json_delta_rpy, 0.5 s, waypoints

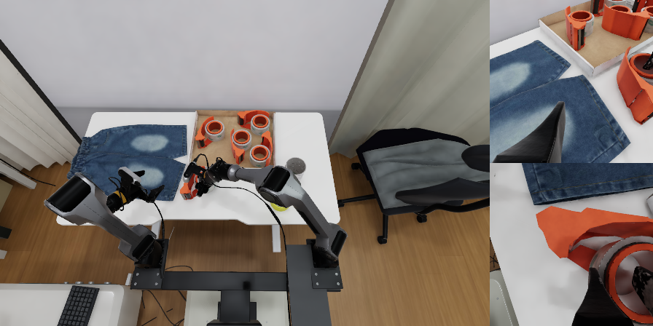R 277 156 65, 16 41 -90, 93 -36 0, 38. L 252 335 153, 71 -50 -49, -58 -81 -1, 99. Camera -163 -19 1061, 48 -1 -88, 0 -100 1

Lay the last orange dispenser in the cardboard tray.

{"right": {"position": {"x": -4.9, "y": 1.6, "z": -10.1}, "rotation": {"roll": -0.3, "pitch": 0.3, "yaw": 0.5}, "grip": 0.38}, "left": {"position": {"x": 0.0, "y": -0.1, "z": -0.1}, "rotation": {"roll": -0.1, "pitch": 0.0, "yaw": 0.0}, "grip": 1.00}}
